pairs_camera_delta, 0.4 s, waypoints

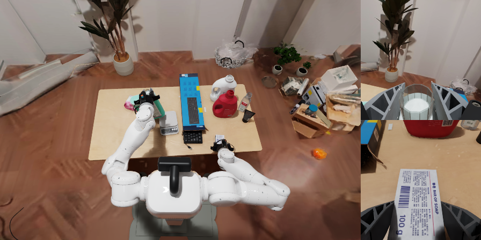R 273 165 1440, 3 -30 95, 100 6 -2, 58. L -197 -179 1242, -9 -72 69, 97 -22 -10, 34. Camera 1351, 2 -50 -87

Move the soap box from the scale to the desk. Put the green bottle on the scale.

R: position x=+0 y=+3 z=+1 grip=+24 | L: position x=+80 y=+14 z=+12 rotation rx=+0.2 ry=-1.0 rz=-0.3 grip=-34
